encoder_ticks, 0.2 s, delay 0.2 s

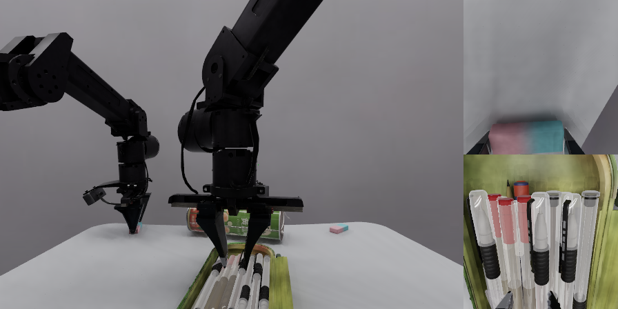R joints 47 127 89 -49 3 54, 291 -5 44, 1 1 -100, -15 -99 -1, 24. L joints -7 160 145 -68 0 -108, 538 226 14, 7 -1 -100, 98 17 6, 47. Camera -28 -8 190, 100 2 -3, 2 -100 -1
2579,3495,3061,1496,2083,2667,24,1964,3864,3699,1271,2048,821,47

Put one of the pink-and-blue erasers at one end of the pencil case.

2580,3499,3057,1499,2083,2668,17,1964,3867,3692,1275,2048,821,37
